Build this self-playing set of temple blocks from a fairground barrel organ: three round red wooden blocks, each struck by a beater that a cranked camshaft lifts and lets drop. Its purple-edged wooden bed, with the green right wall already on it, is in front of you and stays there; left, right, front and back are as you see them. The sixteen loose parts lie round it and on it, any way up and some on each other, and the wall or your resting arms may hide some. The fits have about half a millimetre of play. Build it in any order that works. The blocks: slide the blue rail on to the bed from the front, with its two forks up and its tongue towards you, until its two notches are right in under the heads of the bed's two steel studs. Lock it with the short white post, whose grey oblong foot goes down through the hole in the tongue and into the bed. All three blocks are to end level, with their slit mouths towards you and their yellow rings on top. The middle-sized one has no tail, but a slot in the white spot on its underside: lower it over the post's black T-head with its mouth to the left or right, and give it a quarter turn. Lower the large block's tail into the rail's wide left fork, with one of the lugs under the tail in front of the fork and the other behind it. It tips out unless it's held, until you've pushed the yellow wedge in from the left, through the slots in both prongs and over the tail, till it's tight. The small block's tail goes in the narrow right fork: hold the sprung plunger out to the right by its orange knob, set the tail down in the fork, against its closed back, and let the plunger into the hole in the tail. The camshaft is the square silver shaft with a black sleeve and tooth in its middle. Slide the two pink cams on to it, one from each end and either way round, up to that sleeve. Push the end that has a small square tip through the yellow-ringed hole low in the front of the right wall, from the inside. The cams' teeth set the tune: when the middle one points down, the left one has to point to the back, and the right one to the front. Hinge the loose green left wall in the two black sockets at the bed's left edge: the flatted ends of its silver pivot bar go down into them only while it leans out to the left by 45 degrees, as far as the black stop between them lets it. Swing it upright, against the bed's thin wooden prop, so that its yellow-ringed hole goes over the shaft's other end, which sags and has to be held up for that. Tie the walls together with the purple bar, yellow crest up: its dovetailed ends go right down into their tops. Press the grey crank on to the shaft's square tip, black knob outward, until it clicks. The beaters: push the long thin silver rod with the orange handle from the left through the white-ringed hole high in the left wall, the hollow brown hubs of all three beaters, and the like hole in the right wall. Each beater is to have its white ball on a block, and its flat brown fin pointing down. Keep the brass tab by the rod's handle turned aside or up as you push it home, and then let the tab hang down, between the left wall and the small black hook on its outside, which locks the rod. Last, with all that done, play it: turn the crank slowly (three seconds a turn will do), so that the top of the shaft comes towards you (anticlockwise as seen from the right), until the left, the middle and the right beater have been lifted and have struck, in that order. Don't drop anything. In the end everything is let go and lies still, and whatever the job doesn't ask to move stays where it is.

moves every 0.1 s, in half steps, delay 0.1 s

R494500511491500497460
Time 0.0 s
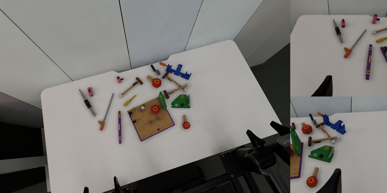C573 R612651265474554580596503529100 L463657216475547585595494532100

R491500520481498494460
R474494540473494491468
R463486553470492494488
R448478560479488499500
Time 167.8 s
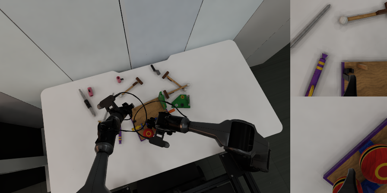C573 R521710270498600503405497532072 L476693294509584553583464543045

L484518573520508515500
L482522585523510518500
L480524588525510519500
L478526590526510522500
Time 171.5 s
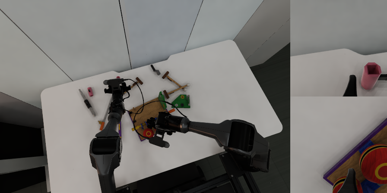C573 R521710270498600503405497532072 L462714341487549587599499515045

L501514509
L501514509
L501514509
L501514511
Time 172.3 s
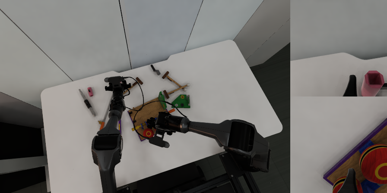C573 R521710270498600503405497532072 L462717345488549587599500514045

L501514511
L500510506
L502508501
L503506499
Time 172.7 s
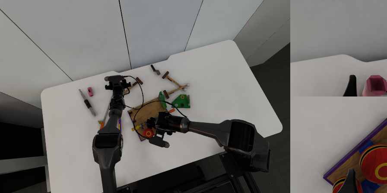C573 R521710270498600503405497532072 L461718347488549586599500514045

L503504499
L503506499
L503506497
L503504497
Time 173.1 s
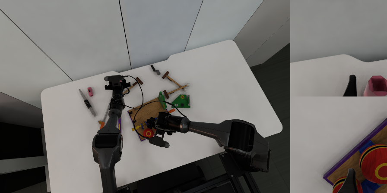C573 R521710270498600503405497532072 L461718347488549586599500514045

hold
L501502498498500499460
L501500498500500500460
L500500500500500500470
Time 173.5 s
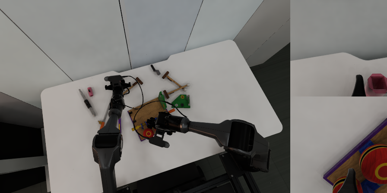C573 R521710270498600503405497532072 L461719347488550586599500514026

L500498500500500500480
L500498500500500500480
L500498500500500500480
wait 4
R502492511499510504500
R504484525499518508500
R506472538499530515500
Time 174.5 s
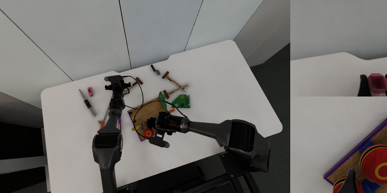C573 R521709270497600502406497533072 L461719347488550586599500514021

R508466551497540520500
R510462556499544523500 L500488500
R512462559498546525500 L500476500
R514462558498546525500 L506456500501502503490
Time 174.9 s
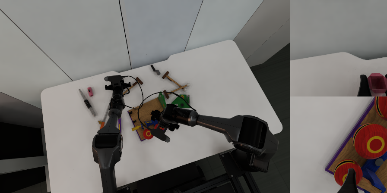C573 R523703277489599503415490552072 L461718347488551585599500514021

R515462560498548525500 L515440499504506506490
R517464556499544523500 L539436498509512510490
R516466552499540521500 L560438497513518513490
R513472542501532517500 L568448498514520515490
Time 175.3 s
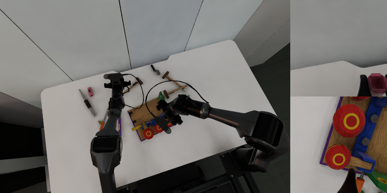C573 R527697286479598506433481571072 L463710347489549587599502511021

R514474539501532517500 L575448496516524514490
R516474539501532517500 L578446495519524513490
R517474542501532517500 L581444492519526513490
R517472542501532517500 L584444489521526512490
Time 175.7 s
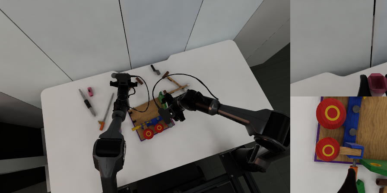C573 R530693291473596510448477582072 L474703345497542591600509499021

R519472542501532517500 L587444485520526509490
R520472541501532517500 L588444483520526509490
R513482530500522513500 L563460490515520505490
R513480530502522513500 L564462486515520505490
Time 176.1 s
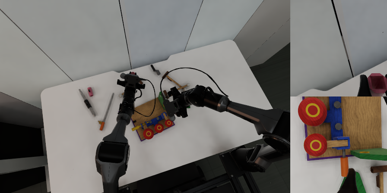C573 R533689297467593514464474589072 L487695343507535594598515487021

R516478533502524513500 L568462479515522505490
R523474539501530515500 L583458473515526505490
R515480530502522513500 L566466480512520502490
R517480531502524513500 L567468478512522502490
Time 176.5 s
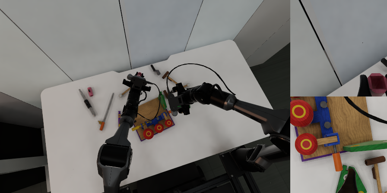C573 R537685301464592518477472593072 L496691340517530594595520477021

R521478532501526515500 L571470471512522502490
R525474538501530517500 L584470465514526503490
R517480531502522513500 L568474473510522501490
R519478530502522513500 L569478471510522501490
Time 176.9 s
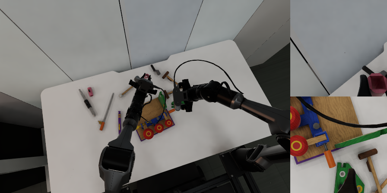C573 R540682305461589523491471595072 L506687336526526593592523468021

R523478531504526514500 L572480463508522501490
R530474536503530516500 L582480456510526501490
R519480530502522513500 L567482466508522501490
R522478529502522513500 L565486463506522502490
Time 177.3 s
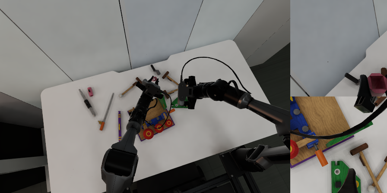C573 R544679309459587528505471596072 L517685331536524590587526458021

R526476530503526516500 L567492457506522502490
R533472534502530518500 L579494449506524502490
R522478529504522514500 L562494462504520501490
R511486518504514508500 L562500460503520503490
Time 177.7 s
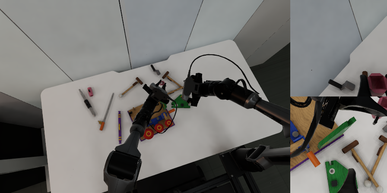C573 R549676312457584534519472594072 L526685325545523586582528450021

R502494511503506503500 L564506454501520503490
R501496511 L574514445501522504490
R499496508 L578524440500522506490
R501498509 L575530441497522509490
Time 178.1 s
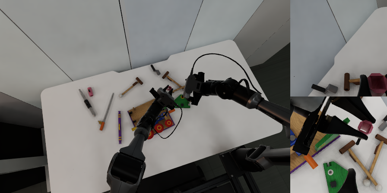C573 R550675313457583535523473593072 L535687318552526581576530442021

R501498509 L571534440497520509490
R500498506 L548524459498514506490
R501500504 L546532459496512507490
L547542455492512506490
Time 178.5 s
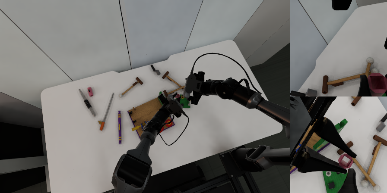C573 R550675314456582536524472593072 L545691310559529576568532435021

L555554445487514508490
L540546457489510507490
L536550455484508503490
L540554452481506500490
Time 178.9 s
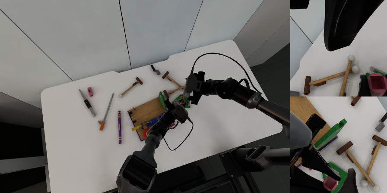C573 R550675314456582537524471593072 L552696303562535570563532429021

L547560444477506499490
L548564440472504495490
L543560443469502492490
L535552453472498490490
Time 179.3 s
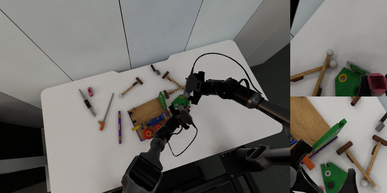C573 R550675314456582537524471593072 L559704295564542564561523424021

L524540466477498492490
L519536470479498493490
L515532474481498494490
L515530474483498494490
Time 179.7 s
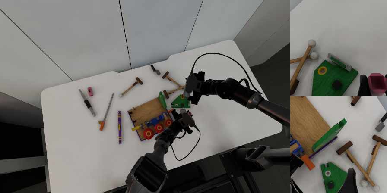C573 R550675314456582537524471593072 L563709289565546560563512423021

L517528474485498495490
L514526477487498495490
L511526480487498495490
L510524482487498495490
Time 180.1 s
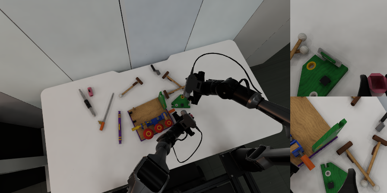C573 R550675314456582537524471593072 L565711286566548558564505423021

L510524482489498496490
L510520482490500499490
L506516487494500500490
L503514491
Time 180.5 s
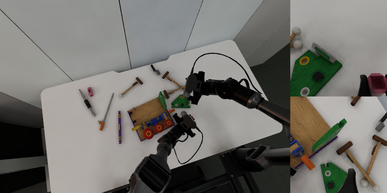C573 R550675314456582537524471593072 L566713285566550556565501424021

L504510493
L504510493
L504510493
L502510494
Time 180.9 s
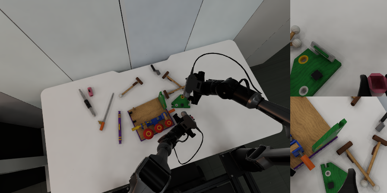C573 R550675314456582537524471593072 L566713284566550556565501424021

L502508494
L501506496
hold
hold
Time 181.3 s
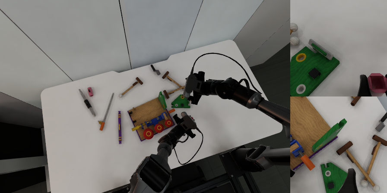C573 R550675314457582537524471593072 L566715284566551556565500424021

hold
hold
hold
L500504500
L500510500
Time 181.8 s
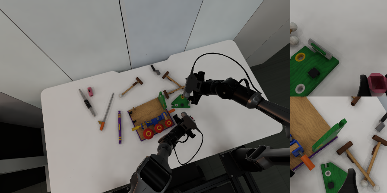C573 R550675314457582537524471593072 L567715283566551556565500424021

L500514500
L500516500
L502516501
L502510501
